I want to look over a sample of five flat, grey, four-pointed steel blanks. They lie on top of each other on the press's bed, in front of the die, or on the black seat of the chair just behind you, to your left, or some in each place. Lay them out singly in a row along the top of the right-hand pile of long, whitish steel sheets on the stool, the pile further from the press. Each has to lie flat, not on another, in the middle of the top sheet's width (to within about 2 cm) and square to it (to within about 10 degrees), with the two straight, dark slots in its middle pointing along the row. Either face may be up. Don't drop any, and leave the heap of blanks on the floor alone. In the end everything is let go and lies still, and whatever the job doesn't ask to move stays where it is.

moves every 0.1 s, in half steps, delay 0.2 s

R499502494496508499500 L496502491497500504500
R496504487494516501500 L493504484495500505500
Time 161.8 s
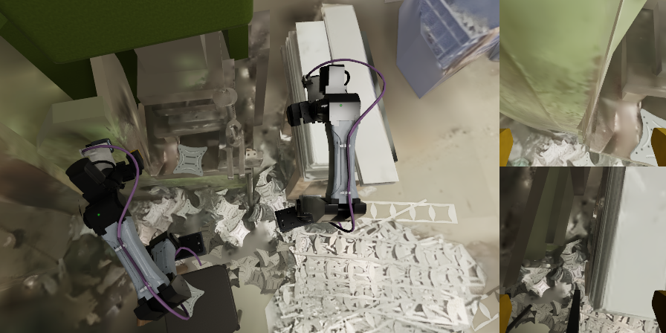C572 R546689355488589544597501523093 L400691321477558578596499529093

R471502472491522502500 L480502469495494507500
R447498459491522502500 L467496459494488509500
R412492438493518505500 L463488452498482510500
R397482424497516505500 L463484452500482510500
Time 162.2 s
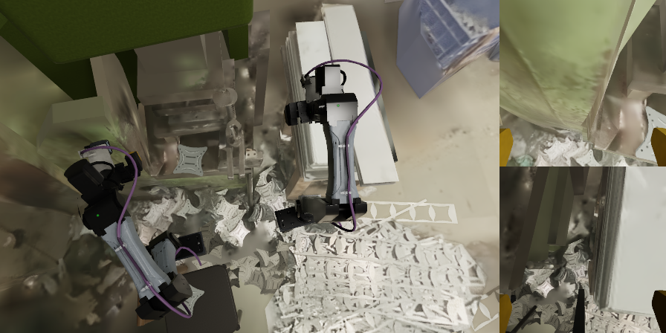C572 R542689355489589543598503519093 L398691319474559576595501531093

R389478413500518508500 L458478453502478511500
R393476413504522509500 L452476454502476511500
R399476425507530514500 L440472445504468509500
R403474436513536517500 L427466437506462511500
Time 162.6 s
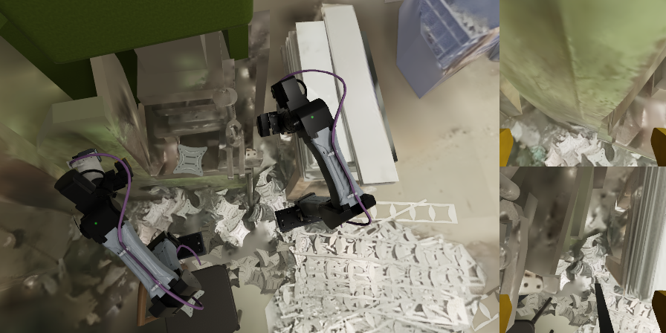C572 R520689344484590540597507523093 L390690312463558572590505542093

R389478452516542522500 L425456434510458510500
R369486462520542524500 L432446440516460511500
R349498478523542529500 L441448456518468510500
R334500492528542534500 L447454469519472506500
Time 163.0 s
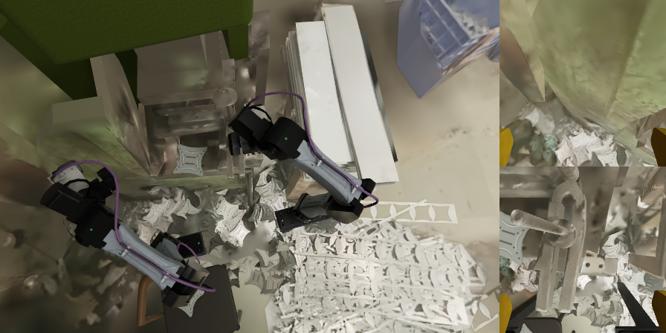C572 R499688330480588543597513519093 L379690302448558563579505561093

R333510508530544534500 L466458487515484505500
R333518518532542533500 L480462500513494507500
R347540529535540527500 L491462506513498509500
R359558533539536520500 L493466507511500508500
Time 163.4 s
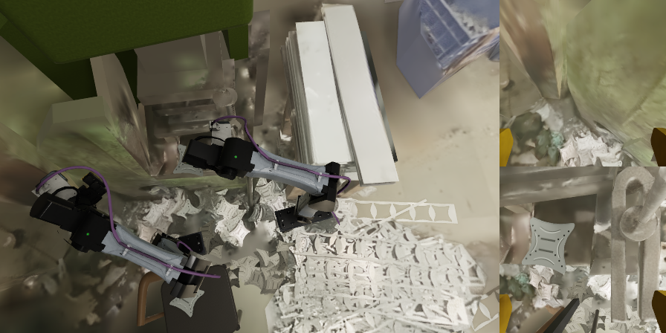C572 R472695324479583552598520508093 L372688295439556556570503572093

R380582537539530508500 L493466507511500508500
R394598540539526498500 L495466507511500508500
R424604544535520489500 L495470505509500508500
R446604546532518484500 L497476504507500505500
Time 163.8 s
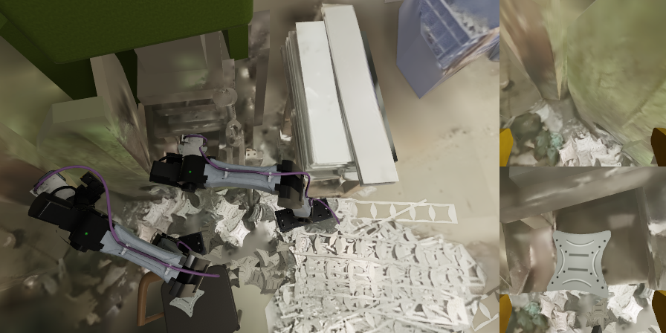C572 R451713327486575564598521497093 L372687296439555557569503572093

R473586546526514483500 L498488502
R484570548522514484500 L500496500
R495544546516512489500
R499528547514512491500
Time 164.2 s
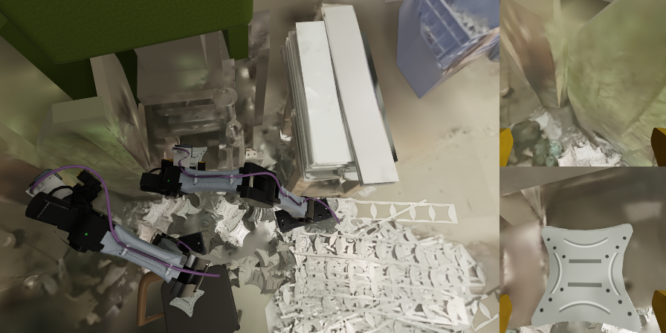C572 R442735331498570571599510493093 L371683296437551559569502572093

R503506537513508494500
R501492527513506496500
R501486516513502496500
R502486513511502496500
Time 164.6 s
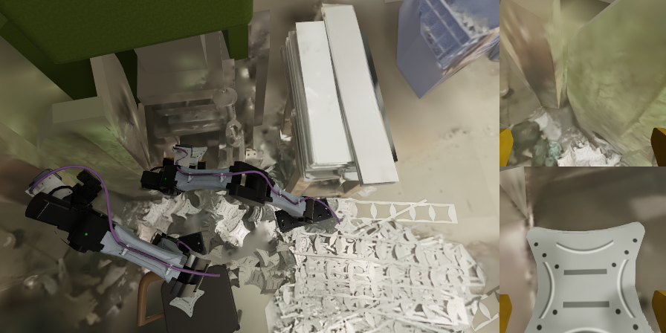C572 R442742335504569572599506489093 L371683296437551559569502572093

R502486513511502496500
R504486513511502494500
R504490511509502494500
R507494507507502493500
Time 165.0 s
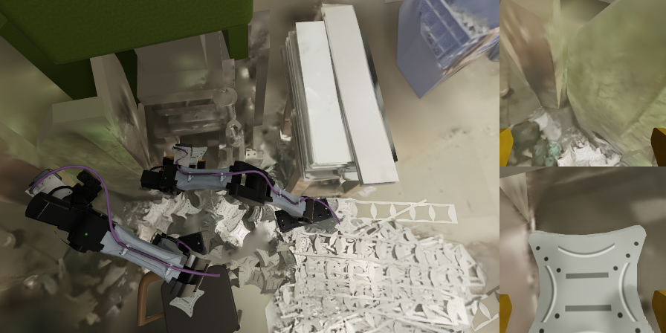C572 R442741336503568573599507489093 L371683296437551559569502572093

R510500502504502493500
R510502500501500494500
R506502499
R504502499
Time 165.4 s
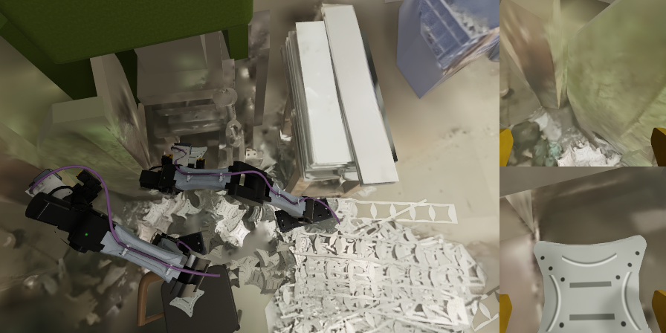C572 R441740338505565576599507488093 L371683296437551559569502572093

R505502497
R504502499
R504502499
hold
hold
R502502498
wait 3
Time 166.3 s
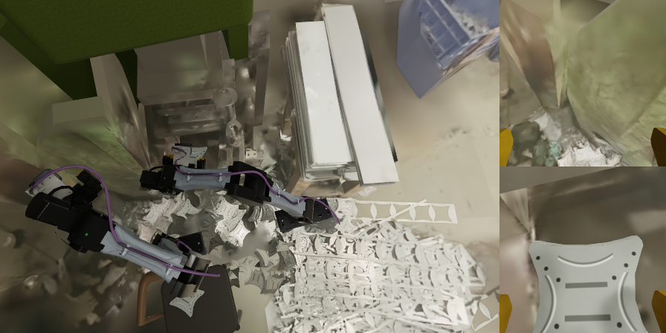C572 R442740337506565576599505488093 L371683296437551559569502572093

hold
hold
hold
R498510500500500500465
R498522500501500496465
